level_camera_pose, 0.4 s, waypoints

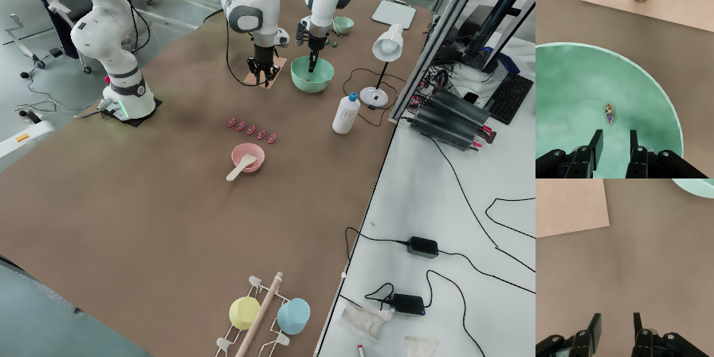R 27 762 1012, 1 100 -1, 90 -1 -44, 37. L 256 802 1195, 2 100 8, 15 -8 99, 31. Camera 883, 5 82 57, 100 -6 0
R507691503501600499590499456037 L564700549502600508515492599031

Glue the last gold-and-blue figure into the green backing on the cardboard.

R505688500500600500590500457037 L563709546501600507518493598031
